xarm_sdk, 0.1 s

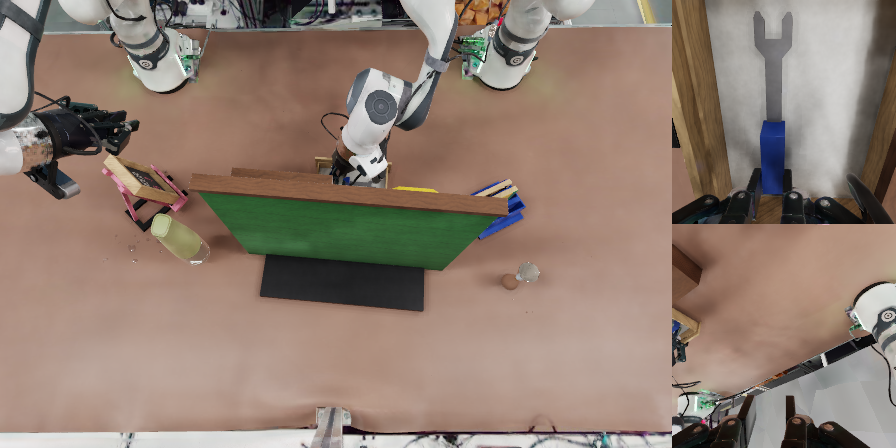R 426 -383 395, -64 35 -68, -57 -81 13, 26. L 376 5 38, -3 -29 -96, 100 -8 0, 18. Camera 870 30 1042, -34 -1 -94, 0 100 -2
right.set_servo_cartesian([426.3, -383.1, 395.1, 169.1, 46.1, -43.2])
right.set_gripper_position(256)
left.set_servo_cartesian([375.6, 4.6, 37.6, -179.9, 17.1, 85.3])
left.set_gripper_position(174)

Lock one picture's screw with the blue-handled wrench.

right.set_servo_cartesian([426.3, -383.1, 395.2, 169.1, 46.1, -43.2])
left.set_servo_cartesian([376.6, 4.4, 40.1, -179.9, 17.1, 85.3])
left.set_gripper_position(4)
